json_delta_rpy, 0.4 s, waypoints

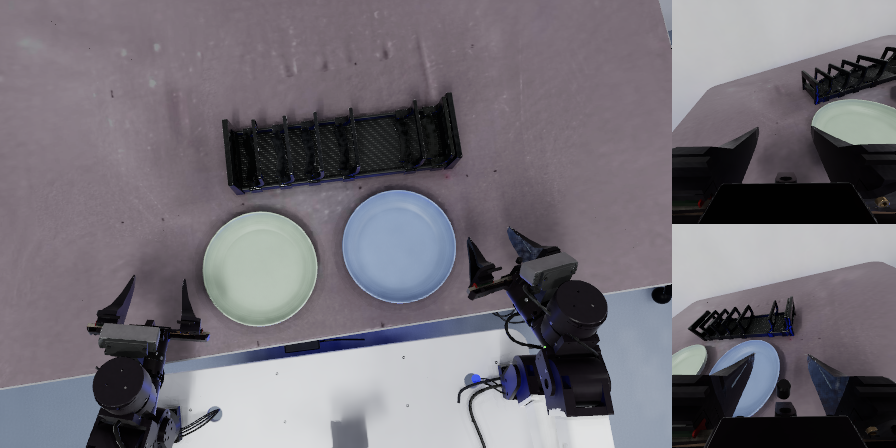R 232 -262 122, 85 26 -45, 14 -95 -29, 73. L 225 261 106, 92 -12 -38, -20 -96 -18, 73. Camera 162 -7 929, 15 -2 -99, -12 -99 0

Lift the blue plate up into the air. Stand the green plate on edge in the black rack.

{"right": {"position": {"x": -4.7, "y": 9.1, "z": -19.1}, "rotation": {"roll": 8.0, "pitch": 21.2, "yaw": 3.8}, "grip": 0.67}, "left": {"position": {"x": -20.5, "y": -39.0, "z": -3.0}, "rotation": {"roll": 17.7, "pitch": 7.2, "yaw": -12.1}, "grip": 0.66}}
